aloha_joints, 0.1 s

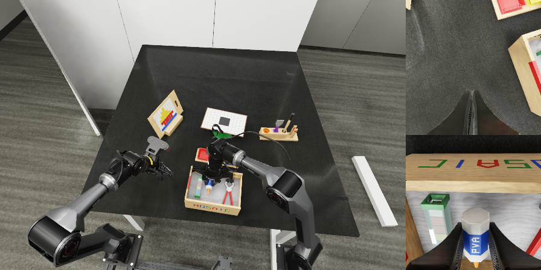R joints 52 120 -98 7 72 52, 257 8 87, -15 10 -98, -10 -99 -8, 24. L joints -21 69 -47 2 43 -1, 266 206 190, 43 -19 -88, -41 -91 0, 0. Camera -137 33 999, 57 2 -82, 6 -100 2
[-0.362, 1.200, -0.816, 0.027, 0.759, -0.024, 0.00, 0.906, 2.101, -1.705, 0.121, 1.265, 0.900, 0.22]

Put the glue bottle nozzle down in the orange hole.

[-0.362, 1.200, -0.816, 0.027, 0.759, -0.024, 0.00, 0.874, 1.899, -1.577, 0.145, 1.150, 0.793, 0.00]
